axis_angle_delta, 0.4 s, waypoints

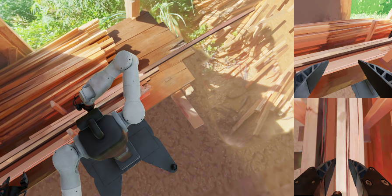R 274 16 136, -1 31 -95, 100 -1 -1, 31. L 117 541 270, 78 -23 -58, -30 -95 -1, 80. Camera -281 -94 1563, 27 -18 -95, -57 -82 0

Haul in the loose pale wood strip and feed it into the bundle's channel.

right position: 0.0 9.7 0.1; rotation: 0.93 0.07 0.36 2.4; gripper: 0.0
left position: 0.0 0.0 0.0
